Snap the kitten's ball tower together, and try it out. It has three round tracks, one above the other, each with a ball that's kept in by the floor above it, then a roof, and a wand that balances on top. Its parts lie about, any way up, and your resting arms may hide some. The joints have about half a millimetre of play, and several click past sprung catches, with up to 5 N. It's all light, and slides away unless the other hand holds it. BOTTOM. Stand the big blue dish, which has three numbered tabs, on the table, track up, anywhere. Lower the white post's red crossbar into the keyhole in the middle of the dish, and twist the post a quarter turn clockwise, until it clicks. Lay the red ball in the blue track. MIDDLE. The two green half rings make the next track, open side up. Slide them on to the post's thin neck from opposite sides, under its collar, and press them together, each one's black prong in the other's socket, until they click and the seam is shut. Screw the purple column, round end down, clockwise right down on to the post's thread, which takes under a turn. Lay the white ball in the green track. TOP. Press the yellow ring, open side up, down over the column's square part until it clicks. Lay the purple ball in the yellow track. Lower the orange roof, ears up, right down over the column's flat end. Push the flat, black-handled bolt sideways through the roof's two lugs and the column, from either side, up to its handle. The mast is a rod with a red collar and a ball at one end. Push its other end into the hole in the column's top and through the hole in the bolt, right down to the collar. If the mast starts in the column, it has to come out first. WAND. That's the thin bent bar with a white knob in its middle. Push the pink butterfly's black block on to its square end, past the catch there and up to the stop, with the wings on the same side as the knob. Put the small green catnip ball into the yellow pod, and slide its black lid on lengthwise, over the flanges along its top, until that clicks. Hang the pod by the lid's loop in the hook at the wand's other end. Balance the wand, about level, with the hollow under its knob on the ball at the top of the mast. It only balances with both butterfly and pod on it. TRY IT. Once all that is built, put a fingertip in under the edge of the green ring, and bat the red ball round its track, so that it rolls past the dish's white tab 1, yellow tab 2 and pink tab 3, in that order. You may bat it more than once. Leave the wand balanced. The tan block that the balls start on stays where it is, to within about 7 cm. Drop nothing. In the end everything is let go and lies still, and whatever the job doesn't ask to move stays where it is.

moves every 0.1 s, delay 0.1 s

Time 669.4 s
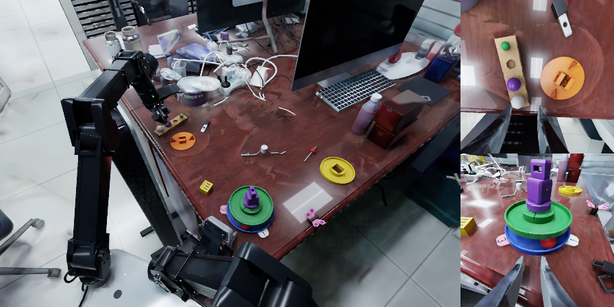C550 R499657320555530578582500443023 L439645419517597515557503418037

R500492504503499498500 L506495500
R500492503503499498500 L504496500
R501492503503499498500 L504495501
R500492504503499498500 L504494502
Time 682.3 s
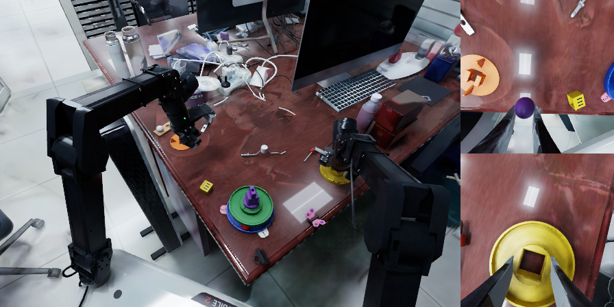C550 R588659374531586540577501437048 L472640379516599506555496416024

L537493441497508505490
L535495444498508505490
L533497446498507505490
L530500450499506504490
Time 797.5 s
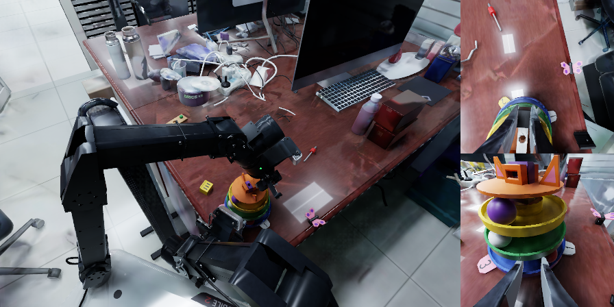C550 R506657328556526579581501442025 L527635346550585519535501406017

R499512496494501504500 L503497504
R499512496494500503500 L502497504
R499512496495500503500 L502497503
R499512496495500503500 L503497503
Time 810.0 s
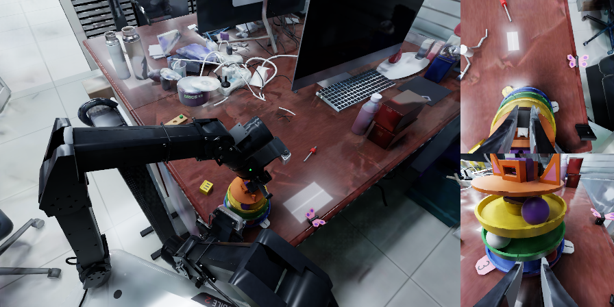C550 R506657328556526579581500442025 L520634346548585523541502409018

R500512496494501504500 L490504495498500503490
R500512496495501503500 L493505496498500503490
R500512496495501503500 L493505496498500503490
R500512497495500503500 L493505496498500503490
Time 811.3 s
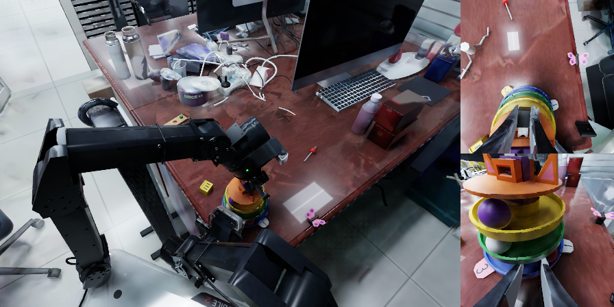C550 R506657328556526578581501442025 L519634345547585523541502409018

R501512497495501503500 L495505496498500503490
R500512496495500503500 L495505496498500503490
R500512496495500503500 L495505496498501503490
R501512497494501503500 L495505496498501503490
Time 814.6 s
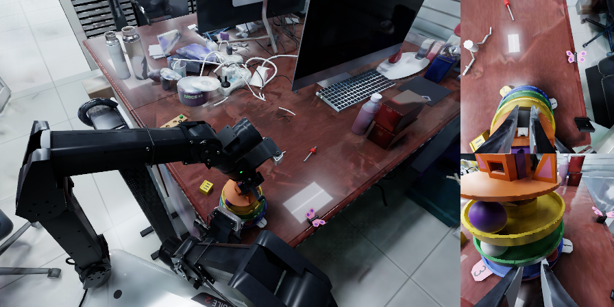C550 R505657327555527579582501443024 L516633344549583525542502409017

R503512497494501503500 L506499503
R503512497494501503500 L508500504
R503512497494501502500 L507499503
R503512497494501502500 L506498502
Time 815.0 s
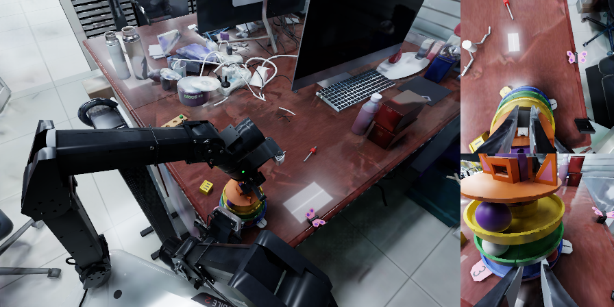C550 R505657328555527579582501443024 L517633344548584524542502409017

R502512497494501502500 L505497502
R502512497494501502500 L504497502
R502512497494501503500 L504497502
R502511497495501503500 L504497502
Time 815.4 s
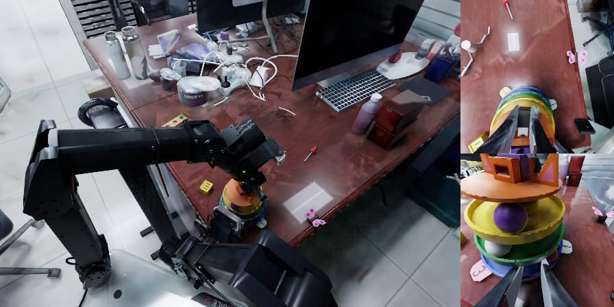C550 R505657328555527579582501443024 L517633344548584524541502409017

R502512497494501503500 L504497502
R502512497495501503500 L504497502
R502512497494501502500 L504497502
R502512497494501503500 L504497502
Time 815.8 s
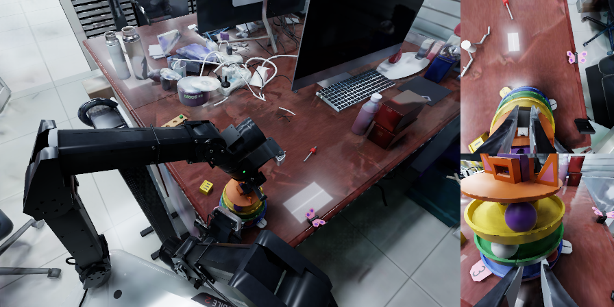C550 R505657328555527579582501442024 L517634344548584524541502409017

R502511497495501503500 L503497502
R502512497495501502500 L503497502
R502512497495501502500 L503497502
R502511497495501503500 L503497502
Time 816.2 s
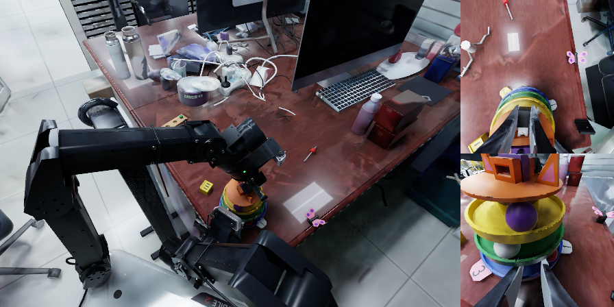C550 R505657328555527579582501442024 L517634344548584524541502409017

R502511497495501503500 L502497502
R502512497495501502500 L502498502
R502511497495501502500 L502498502
R502511497494501502500 L502498502
R502511497494501502500 L502497502
R502511497495501503500 L502498502
R502511497495501502500 L502498501
R502511497495501502500 L502498501
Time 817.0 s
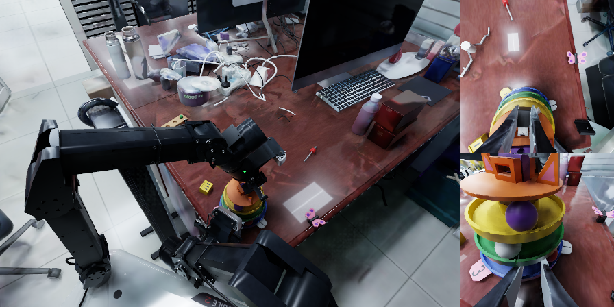C550 R505657328555527579582502442024 L518634344548584524541502409017

R502511497495501502500 L502498501
R502511497495501502500 L502498502
R502511497495501502500 L502498501
R502511497495501502500 L501498501
R502511497495501502500 L500500502500496502490
R502511497495501502500 L498503502499492506490
R502511497495501502500 L497503501499493505490
R502511497495501502500 L497501501500496503490
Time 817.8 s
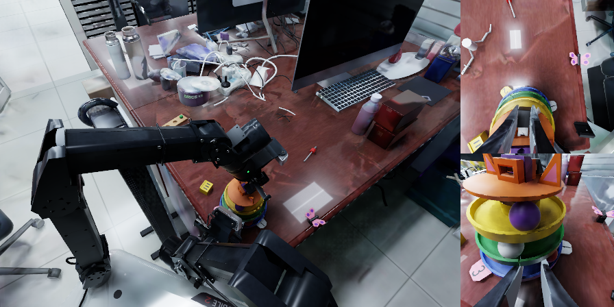C550 R505657328555527579581502442024 L518634345544586526546503411017

R501511497495500502500 L497501501
R501511497495500502500 L497501501
R502511497495501502500 L497501501
R502511497494501503500 L497501501
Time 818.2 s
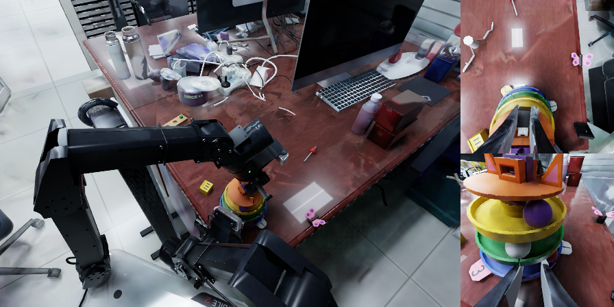C550 R505657328555527579582501442024 L518634345543586526547503412018

R501511497494501503500 L497501501
R501511497495501502500 L497501501
R502511497495501502500 L498500501
R502511497495501502500
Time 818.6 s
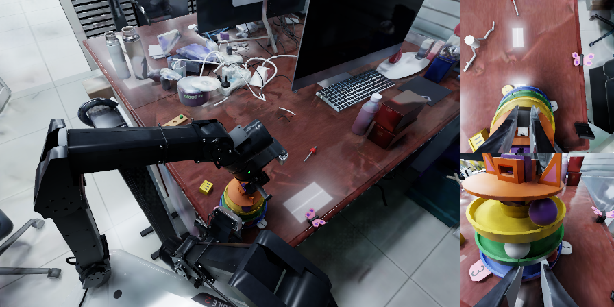C550 R505657328556527579581501442024 L518634345543586527547504412018

R501511497495500502500
R502511497495500502500
R501511497495501503500
R501511497494501503500
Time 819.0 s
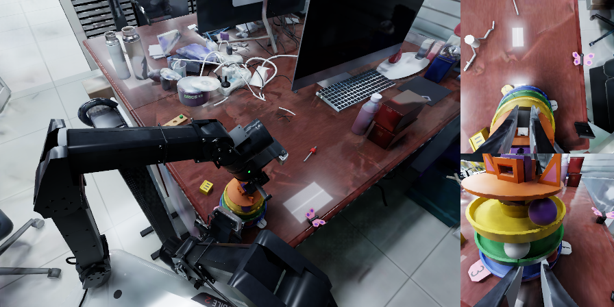C550 R505657328555526579582501442024 L518634345542587527547504412018

R501511497494501503500
R501511497495501503500
R501511497495501503500
R501511497495501503500 L499500500502499500490
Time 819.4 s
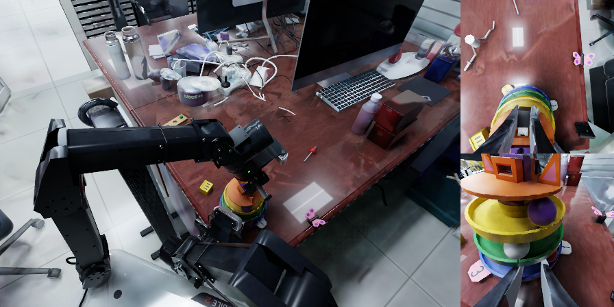C550 R505657328556527579581501442024 L517634345542587527548504412018

R501511497495501502500 L499500499503499501490
R501511497495500502500
R501511497495500503500
R501511497495501503500
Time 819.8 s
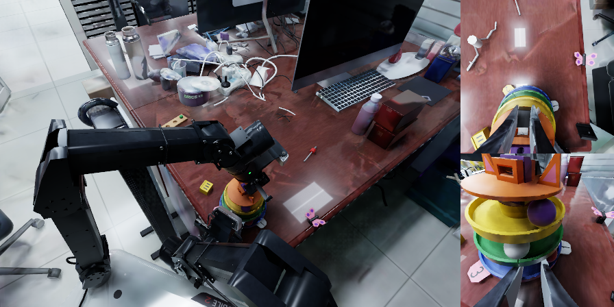C550 R505657328555526579582501442024 L517634345541586529548506413018

R501511497494501503500
R501511497494501503500
R501511497495501502500
R501511497495500502500
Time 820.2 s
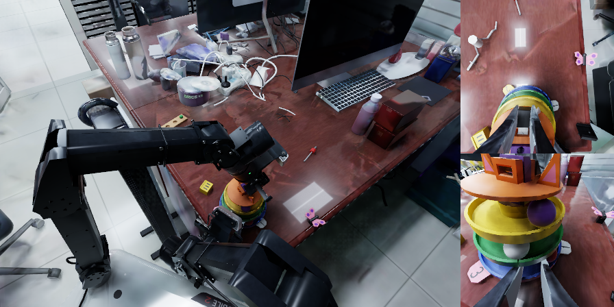C550 R505657328556527579581501442024 L517634345541586529548507413018

R501511497495500503500
R501511497495501503500
R501511497494501503500
R501511497495501503500
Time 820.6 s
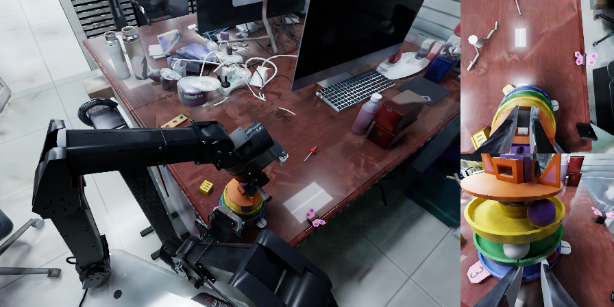C550 R505657328556527579582501442024 L517634345541586529548507413018

R501511497495501503500
R501511497495501503500
R501511497495500502500 L500501501500499500490
R501511497495500502500 L500501501499498501490
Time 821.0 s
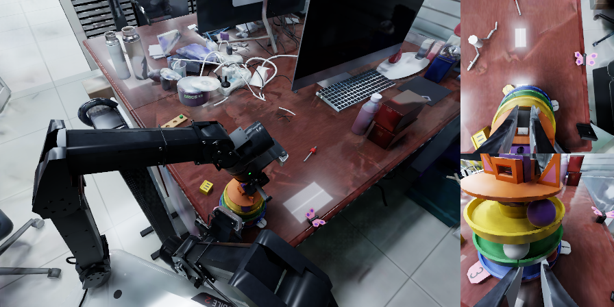C550 R505657328556527579581501442024 L517634345541586529549507413018

R501511497495501503500 L497501499
R501511497495501503500 L495502498
R501511497495501503500 L493502497
R501511497495501503500 L492501496
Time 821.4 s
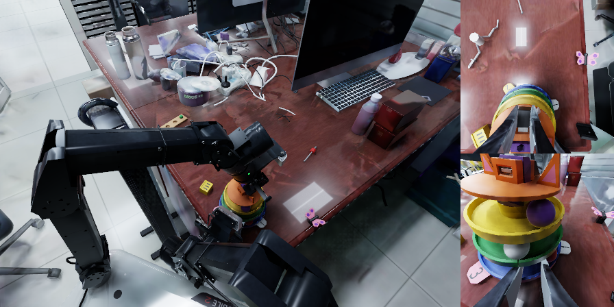C550 R505657328556527579581501442024 L516634344540587530550506414018

R501511497495501503500 L493501495
R501511497495500502500 L494501495
R501511497495500502500 L495502497
R500511497495501503500 L496503499
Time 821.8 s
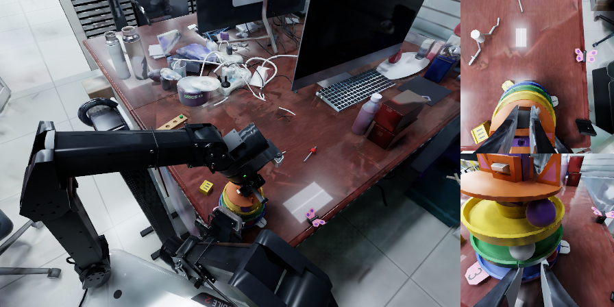C550 R505657328556526579582501442024 L514634343542586530550506414018

R500511497495501503500 L497504499
R501511497495501503500 L496503499
R500511497495500503500 L496503499
R500511497495500503500 L497504499
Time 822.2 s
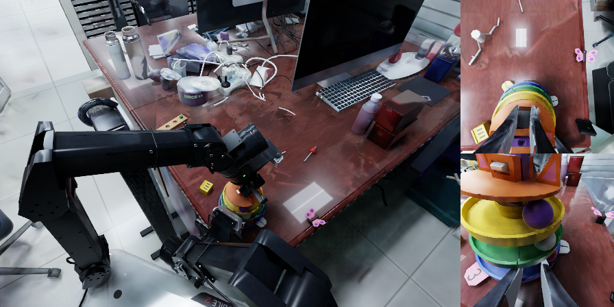C550 R505657328556527579582501442024 L514634343542586530550506414018

R500511497495501503500 L497504499
R500511497495501504500 L497503499
R500511497495501503500 L497503499
R500511497495501503500 L497503499
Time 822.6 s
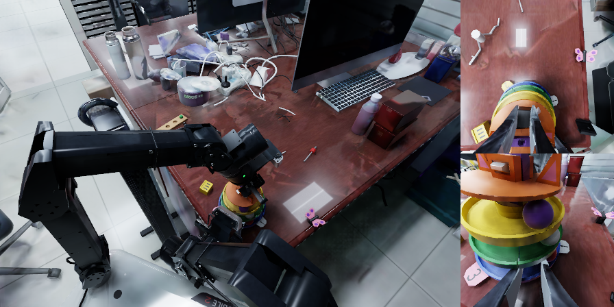C550 R505657328556527579581500442024 L514634343542586530550506414018

R501511497495501503500 L497503499
R500511497495500504500 L497503499
R500511497495500504500 L497503499
R500511497495501503500 L497503499
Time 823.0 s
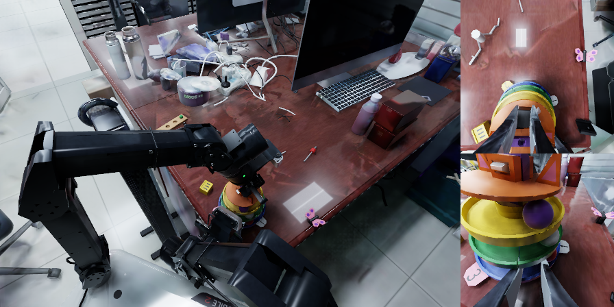C550 R505657328556527579582500442024 L514634343541586530550506414018

R500511497495501503500 L497503499
R500511497495501503500 L497503499
R500511497495501504500 L498503499
R500511497495501504500 L498503498
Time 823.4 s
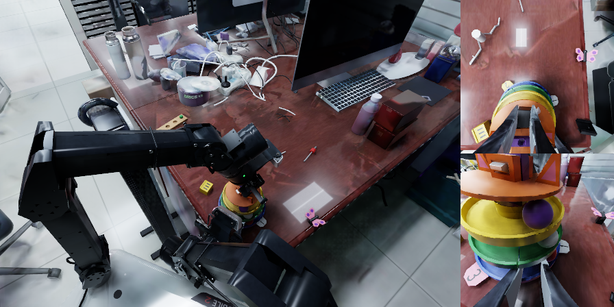C550 R505657328556527579582500442024 L514634343541586530550506414018

R500511497495501504500 L498502498
R500511497495501504500 L498502498
R500511497495501504500 L498502498
R500511497496501504500 L498502499
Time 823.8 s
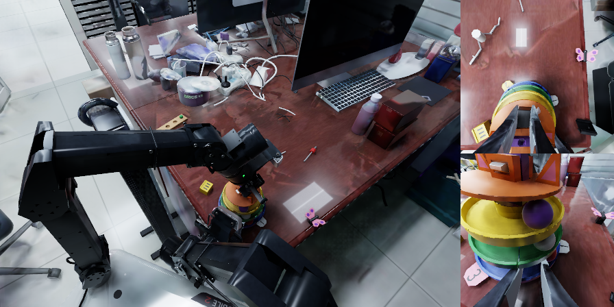C550 R505657328556527578581500442024 L514634343541586530550506414018

R501511497496501504500 L498503498
R500511497496501504500 L498502499
R500511497495501504500 L498502499
R500511497495501504500 L501501500
R500511497495501504500 L504499502500500500490
R500511497495501504500 L503500502500500500514
R500511497495500503500 L503499501500500499510
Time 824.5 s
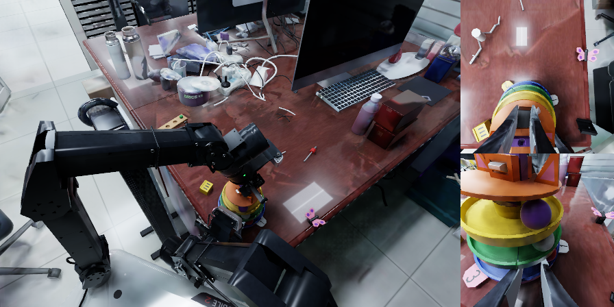C550 R505657328556527578581500442024 L514634343540587530550507414019

R500511496495500503500 L503499501500500499508
R500512496495500503500 L506498501
R500512496495501504500 L506498501
R501511496494501504500 L506498501501500497500
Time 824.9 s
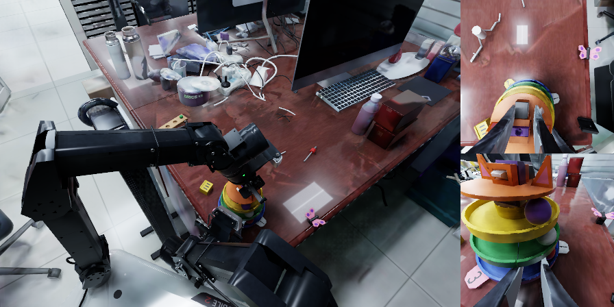C550 R505657328556526579581501442024 L513634343539587530550507414027

R500505498497500502500 L505492500501500497500
R499499499499500500500 L504486500500500497500
R498498496 L501477498
R496497494 L500470498500500496500
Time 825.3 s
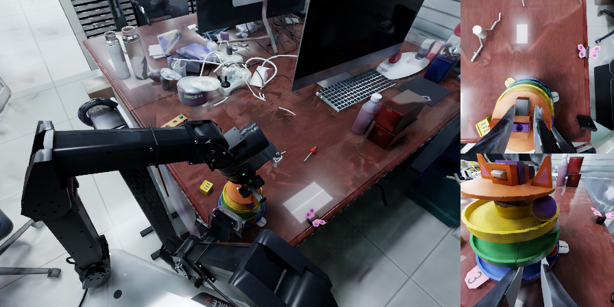C550 R505657328556527578581501441024 L512631343538588528550506414027

R492495488 L497465500501500496500
R487492483 L495463502501500497500
R491493488 L482466507501498496500
R497493495 L470470512502496495500
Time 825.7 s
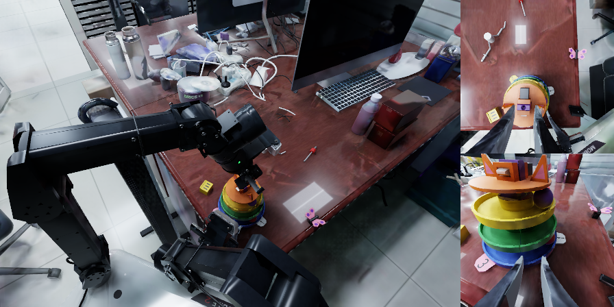C550 R502657322556529578581500442024 L508619341540588527550504413027

R500494501 L461481518504494494500
R500494502 L458492521505494493500
R499494502 L465499521506494492500
R499494502 L473499521507494491500
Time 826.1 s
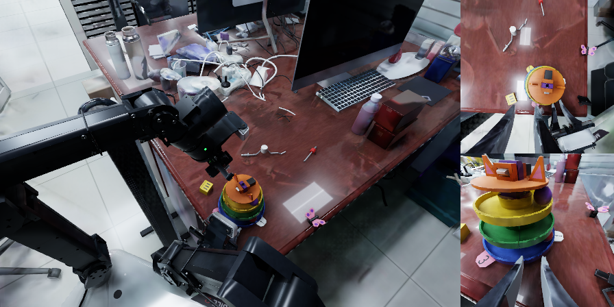C550 R502657322556529577581500441024 L490616347541585534558504419027

R498480494501499498500 L490497515506497493500
R497466487 L502495509504499495500
R499454483 L508494506503500496500
R502451484501499499500 L507495506503500497500
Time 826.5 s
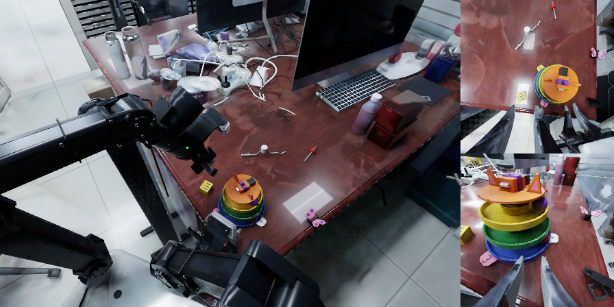C550 R502649318557530577581499441024 L485616350542583537561504421027

R509449489501500503500 L507495506503500497500
R514447493502501507500 L507495506503500497500
R521446501507504519500 L506495506503500497500
R527449507511506529500 L506495506503500497500
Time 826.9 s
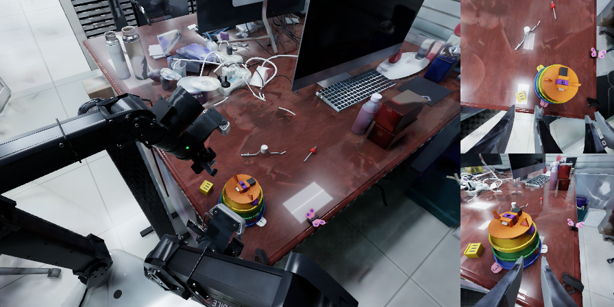C550 R506631315555536576578511438024 L486616350543582537561504421027

R530455517516505535507 L505496505502500497500
R531461523519504536507 L505497504502500498500
R529469529521501530505 L504497504502500498500
R529473532522500525500 L504497504502500498500
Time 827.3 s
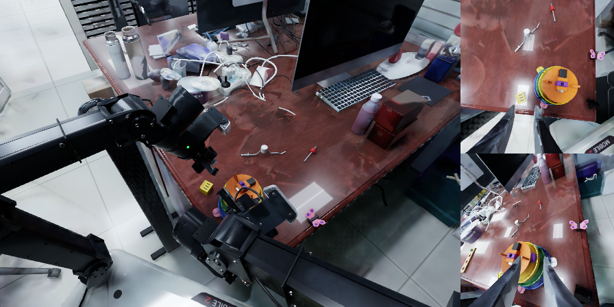C550 R521618321543543580558555439031 L486616350543582537561504421027

R533478541520498515500 L504497505502500498500
R539480547518497509500 L504497505502500498500
R542487553509496498500 L504497504502500498500
R543493556500495489500 L504497504
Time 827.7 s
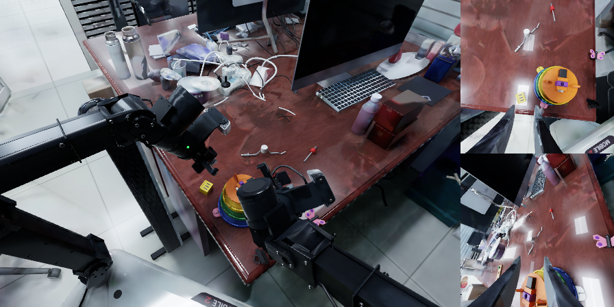C550 R537615338536534587549572451031 L486616350543582537561504421027

R539505555487494483500 L504497505
R537511554478493480500 L504497504502500498500
R533518549471493482500 L504497504
R532525545467493483500 L504497505
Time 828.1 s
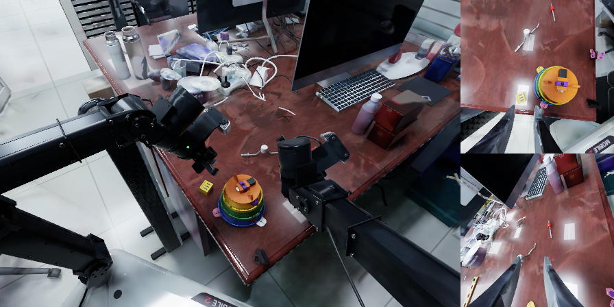C550 R552621359539548579565546440031 L486616350543582537561504421027

R528529540467493487500 L504497504
R526531536468494490500 L504497504502500498500
R521530531473495493500 L504497505
R518530528478496495500 L504497504502499498500
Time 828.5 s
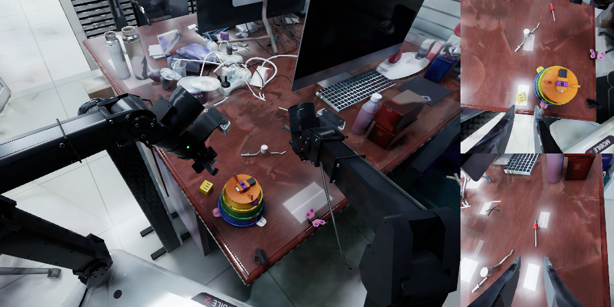C550 R561634375540572557573512433031 L486616350543582537560504420027

R515529525486497497500 L504497504502499498500
R514528524492498497500 L504497505502499498500
R512526524497499498500 L503497505502499498500
R510525524 L503497505502499498500
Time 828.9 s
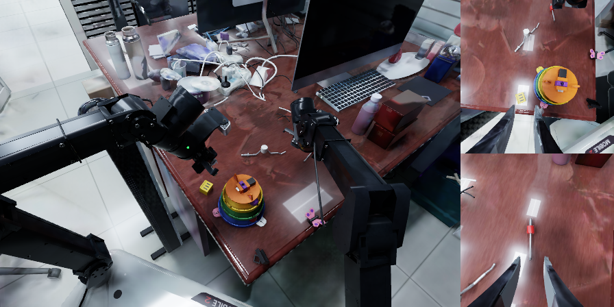C550 R566648385539580546575501434031 L486616350543582537560504420027

R506513516 L503497505
R503499509503499498500 L503497505
R501489506504499498500 L504497505
R501488505504500498500 L503498504
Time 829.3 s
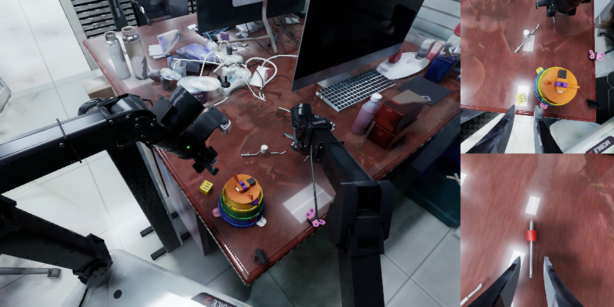C550 R567654387539581545575500434031 L487615350544581538560504420027

R502488504503500498500 L501499502
R502488504503500498500 L501499502
R502488504503500498500 L501499502
R502489503503500498500 L501499502
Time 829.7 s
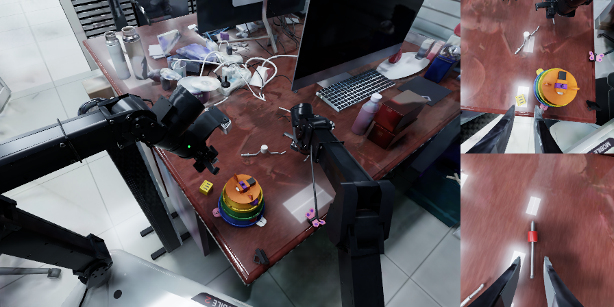C550 R567654388539580545575501434031 L487615351544581538560504420027

R502489503503500497500 L501499502
R502489503503500498500 L501499502
R502487504504500498500
R502488504504500498500
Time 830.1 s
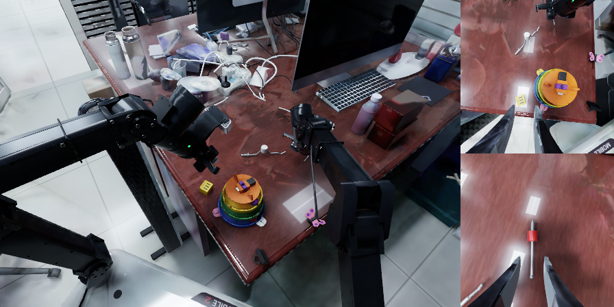C550 R567654387539581545575500434031 L487615351545581539561504421027

R502487504503500498500
R502487504503501498500
R502487504503501498500
R502490503503500497500
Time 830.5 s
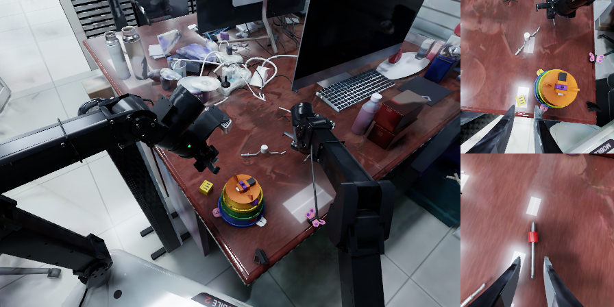C550 R567653388539580546576501434031 L487615351545581539561504421027

R502491502503500497500
R502491503503501497500
R502487504503501498500
R502486504504501498500
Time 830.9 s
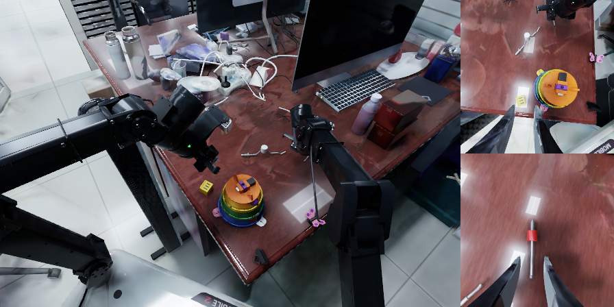C550 R567653388539580545576501435031 L487615351545581539561504421027

R502489503503500497500
R502491503502500497500
R502488504503500498500
R502488503503501498500
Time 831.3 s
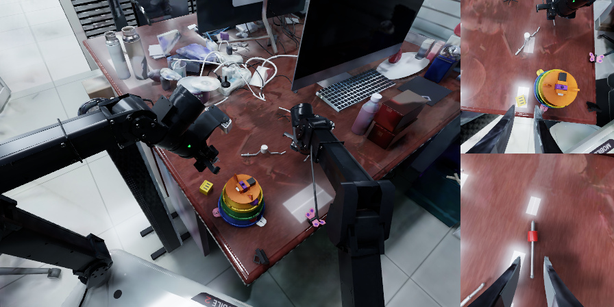C550 R567653388539580545576501435031 L487615351545581539561504421027

R502490503503501498500
R502490503503501497500
R506497508503499497500
R509502511503498497500
R510506513503498497500
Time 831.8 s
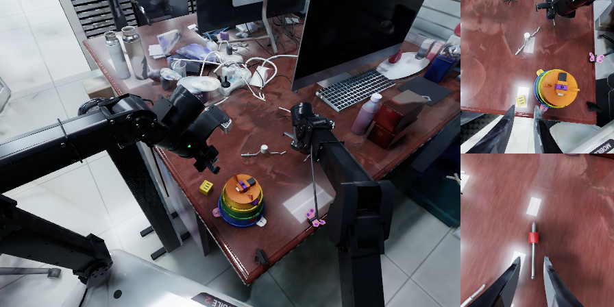C550 R567655389538580546576501435031 L487615351545581539561504421027

R508504512503498498500
R507500511503499498500
R505497510504500498500
R504497509504500498500
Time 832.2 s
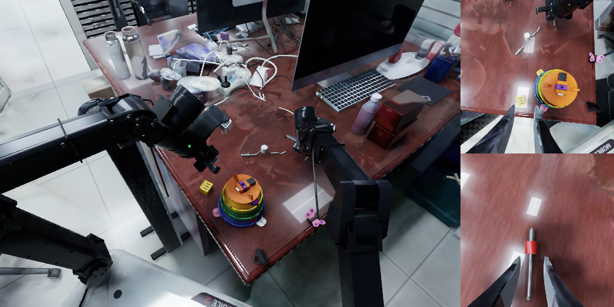C550 R570659391538580547577501436031 L487615351545581539561504421027

R505498509503500498500
R506498509502500498500
R506498508502500498500
R504497505502500498500
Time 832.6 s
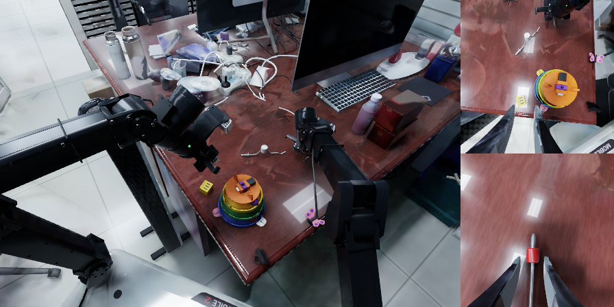C550 R571660393538579548577502436031 L487615351545581539561504421027

R503496503
R502496503
R502496502
R502496502
R502496502
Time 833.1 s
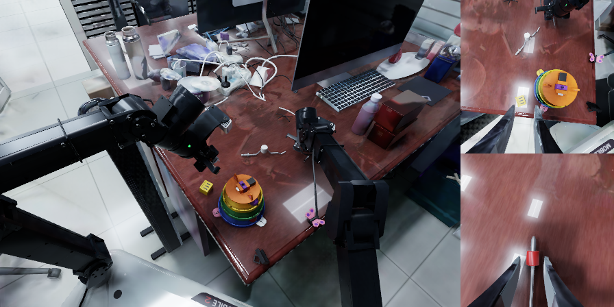C550 R572660394538579548577502436031 L487615351545581539561504421027

R502496502
R502496502
R502496502
R502496502
R502496502
R502496502
R502496501
R502497501
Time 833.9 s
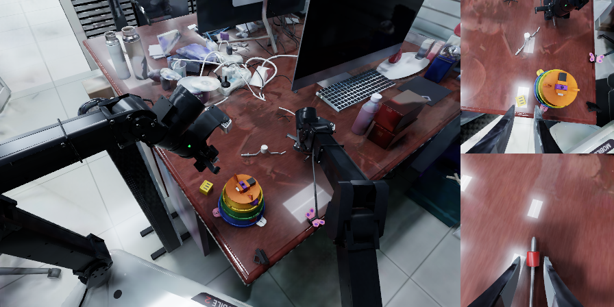C550 R572660394538579548577501437031 L487615351545581539561504421027

R502497501
R502497501
R501497501
R501497501
R501497501
R501497501
R501497501
R501497501
R500498501
R500498501
